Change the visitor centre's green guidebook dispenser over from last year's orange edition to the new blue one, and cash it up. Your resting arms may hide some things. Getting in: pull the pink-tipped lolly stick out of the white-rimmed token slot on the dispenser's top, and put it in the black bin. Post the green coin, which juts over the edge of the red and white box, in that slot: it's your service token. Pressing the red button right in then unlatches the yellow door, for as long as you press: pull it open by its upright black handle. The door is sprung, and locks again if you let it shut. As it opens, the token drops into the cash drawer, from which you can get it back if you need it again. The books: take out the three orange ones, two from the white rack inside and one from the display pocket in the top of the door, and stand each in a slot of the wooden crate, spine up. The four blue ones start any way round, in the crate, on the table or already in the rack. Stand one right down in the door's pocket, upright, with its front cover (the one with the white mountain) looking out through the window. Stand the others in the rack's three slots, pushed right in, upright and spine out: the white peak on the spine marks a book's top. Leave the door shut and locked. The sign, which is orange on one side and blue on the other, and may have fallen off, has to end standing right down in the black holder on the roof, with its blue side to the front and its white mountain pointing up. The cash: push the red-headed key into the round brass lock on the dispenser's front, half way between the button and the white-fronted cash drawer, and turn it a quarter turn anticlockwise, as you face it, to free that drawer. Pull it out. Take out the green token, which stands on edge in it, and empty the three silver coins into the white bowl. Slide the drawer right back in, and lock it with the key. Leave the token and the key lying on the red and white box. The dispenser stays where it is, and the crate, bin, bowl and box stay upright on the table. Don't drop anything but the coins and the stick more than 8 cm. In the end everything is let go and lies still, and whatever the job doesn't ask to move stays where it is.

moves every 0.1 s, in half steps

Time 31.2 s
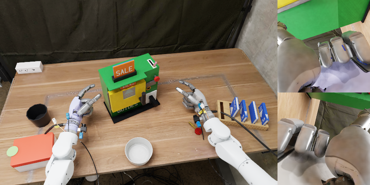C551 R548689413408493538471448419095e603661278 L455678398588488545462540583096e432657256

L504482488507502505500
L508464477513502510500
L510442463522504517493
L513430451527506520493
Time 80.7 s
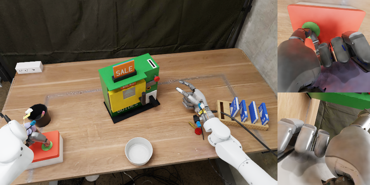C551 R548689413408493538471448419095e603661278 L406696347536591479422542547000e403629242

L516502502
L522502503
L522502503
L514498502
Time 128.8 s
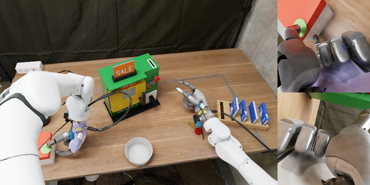C551 R548689413408493538471448419095e603661278 L411699345407535508535594498040e443584314

hold
L497496493498500500489
L493494493500500500489
L489494492500500500488
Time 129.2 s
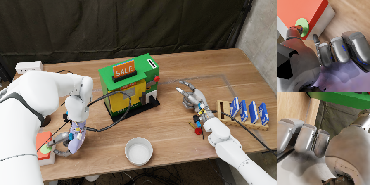C551 R548689413408493538471448419095e603661278 L410698344407536508535593497028e443583314

L489494492500500500493
L493496495500500500476
L494498499500500500478
L496500501
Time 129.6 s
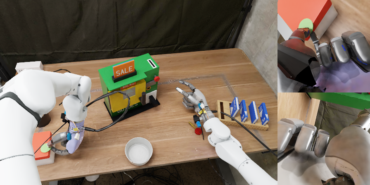C551 R548689413408493538471448419095e603661278 L409697343407535508535594497001e442582314

hold
L502504498
L503506496
L503506496
L503506496
L503506496
L503506496
L503506496
L503506496
L503508496
L503508496
L503506496
L503506496
L503508496
L503508496
L504504499
L506502499
L508504499
L512504500
L510506500
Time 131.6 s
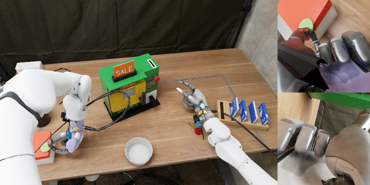C551 R548689413408493538471448419095e603661278 L409697344407535508535594497001e442581314

L509506497
L507506497500500500526
L507506497500500500526
L505506497498500498515
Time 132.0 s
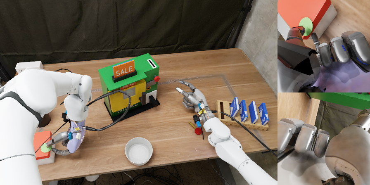C551 R548689413408493538471448419095e603661278 L410697343407535508535594498023e442582314

L502504500
hold
hold
hold
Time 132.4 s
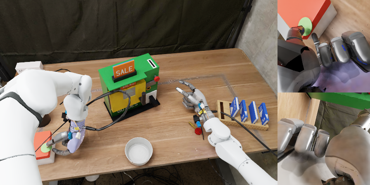C551 R548689413408493538471448419095e603661278 L410697343407536508536593497024e442582314

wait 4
L496500501
L492498501
L492498501
L492498501
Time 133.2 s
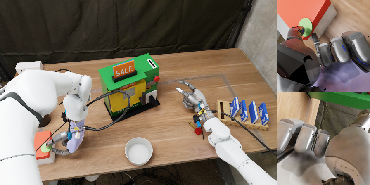C551 R548689413408493538471448419095e603661278 L410697344407536508536593497024e442582314

L494500501500500500475
L494500499500500500475
hold
hold
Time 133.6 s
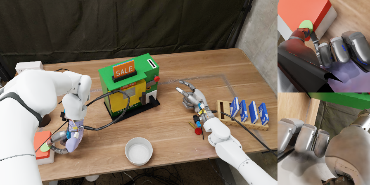C551 R548689413408493538471448419095e603661278 L409697344407535508535594497000e442582314

L502504498
L502504498
L502502498
L502498498
L500488498
L498480498
L498484498
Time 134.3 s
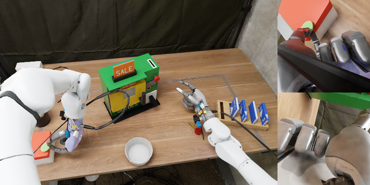C551 R548689413408493538471448419095e603661278 L409694344407536508536593497000e442580313

L498492500
hold
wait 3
L498474500
L500450500
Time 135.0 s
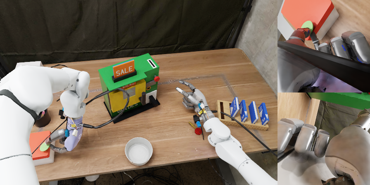C551 R548689413408493538471448419095e603661278 L409691344407536508536593496000e441577313

L526432518507500491500
L552426532513498482500
L576426544516500474500
L586430549516502472500
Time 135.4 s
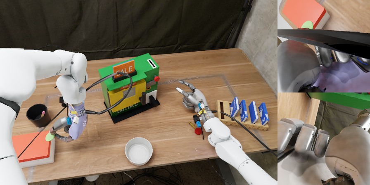C551 R548689413408493538471448419095e603661278 L419678349413547510548588503000e439565309

L579442542514502476500e511440483
L565452536513502480500e516448486
L556458533513502484500
L533472521507500491500
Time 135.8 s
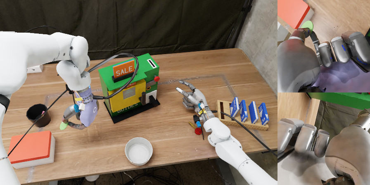C551 R548689413408493538471448419095e603661278 L432669355420558515559580509000e440556306

L541474522508502489500
L553470524508502485500
L564462532511502481500
L543474523508502487500e509476491
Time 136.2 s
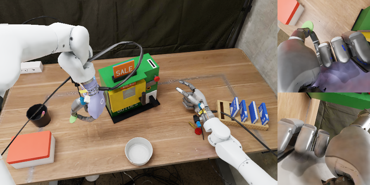C551 R548689413408493538471448419095e603661278 L441664359425564518566574512000e440553305

L543474521508502487500e511476492
L549470522508502487500
L558464529511502483500
L543474523508502487500
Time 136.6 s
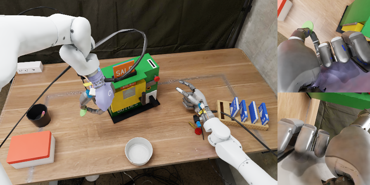C551 R548689413408493538471448419095e603661278 L451658364433570523574565515000e441548303

L543476521508502487500
L555474524510502485500
L569466528511504481500
L545474521508502489500
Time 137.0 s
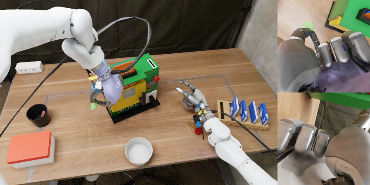C551 R548689413408493538471448419095e603661278 L461653367441575528580557518000e441546301

L543478523508502489500
L554476528510502485500
L568470532513502482500
L545478521508502489500
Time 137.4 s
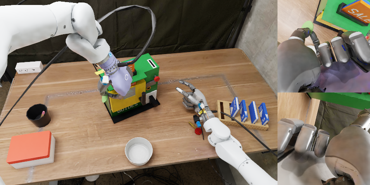C551 R548689413408493538471448419095e603661278 L471649372448579533585548520000e441545301

L545480521508502489500
L554478528510502485500
L568476534513502482500
L545484521508500489500
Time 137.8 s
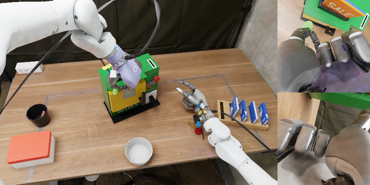C551 R548689413408493538471448419095e603661278 L481644378456581539590539522000e441545300

L543488521508500489500e512498504
L554488532510500487500
L561484537512500486500
L543488527508500489500
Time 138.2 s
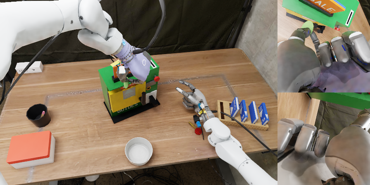C551 R548689413408493538471448419095e603661278 L491641383463581544592529525000e443545301

L542492529508500489500
L551490540512500488500
L564488546514498486500
L544494529508500489500
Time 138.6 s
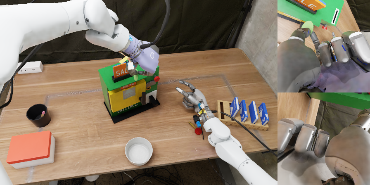C551 R548689413408493538471448419095e603661278 L500639391469581550594519527000e444547303

L537496534507498491500
L539496550514496490500
L548494560516494486500
L533500537510496489500
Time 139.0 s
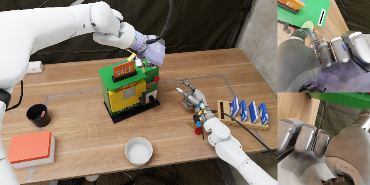C551 R548689413408493538471448419095e603661278 L507638400473578556594510531000e445551306

L526502540509496491500
L530502557514494490500
L534502568516492488500
L524506542509496491500
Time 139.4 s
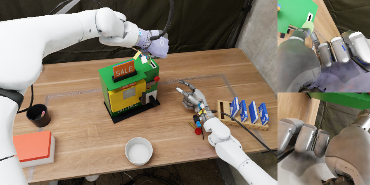C551 R548689413408493538471448419095e603661278 L512638410476575562593501536000e447556309

L518510539509496491500
L519510547511494492500
L520514545511494492500
L517512535509496493500
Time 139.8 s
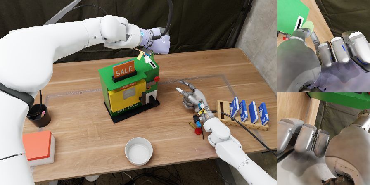C551 R548689413408493538471448419095e603661278 L515639419478572566592493539000e449561311

L512510526507496495500
L510514516
L507518505
L504520503
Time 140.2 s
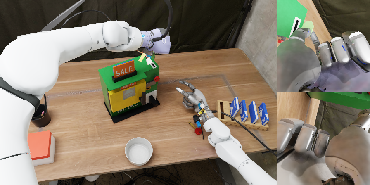C551 R548689413408493538471448419095e603661278 L516641422478571567591490540000e450564313

L504518503
L502518502
L502518502
L502516502
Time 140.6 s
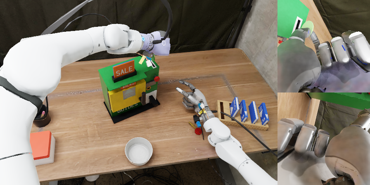C551 R548689413408493538471448419095e603661278 L516644422478571567591490540000e450565313

L502512500
L502506500
hold
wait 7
L500506500500498500500
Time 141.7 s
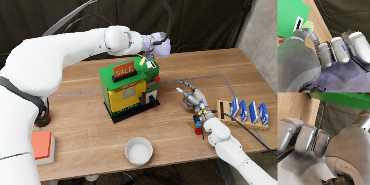C551 R548689413408493538471448419095e603661278 L516645422478570568591490540000e451566314

L498514498500496500500
L501518496
L499516496
L498510500
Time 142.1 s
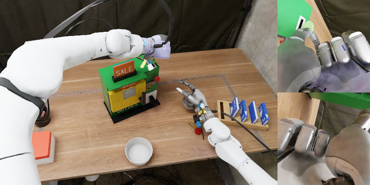C551 R548689413408493538471448419095e603661278 L517648422477570567590490541000e450567314

L498510500
L498510500
L498512500
L498516498
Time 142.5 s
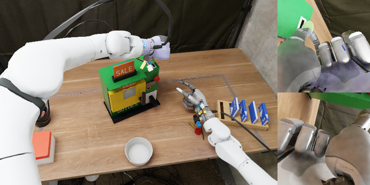C551 R548689413408493538471448419095e603661278 L516649423477570568590490542000e450568314

L501522496
L501522494
L501520492
L501516492
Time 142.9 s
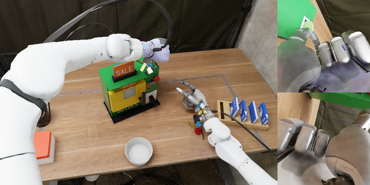C551 R548689413408493538471448419095e603661278 L516652422477570567590490542000e450569314

L501502496
hold
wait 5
L500504500
L500510502
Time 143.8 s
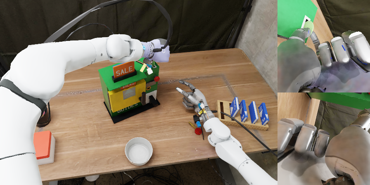C551 R548689413408493538471448419095e603661278 L516652422477570567590490542000e450569314

L500508502500500500524
L502506500500500500524
L502504500500500500514
hold
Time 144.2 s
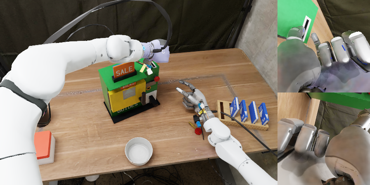C551 R548689413408493538471448419095e604661278 L516653422477571567590490542021e450570314

hold
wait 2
R494492501492498499486 L503482492
R486482500484498500486 L506460485
R484470498482498497480 L508452463506502503507
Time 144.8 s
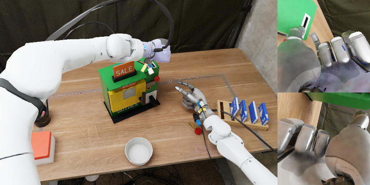C551 R546688414407496538471442424076e607660277 L517650419476570567590491542023e449567313

R481468495482496497485 L511456443509504505507
R486476496488496498495 L510474449505504505500
R488476496490498499485 L501498450505502507508
R491480495486498498484 L494514443509502509507
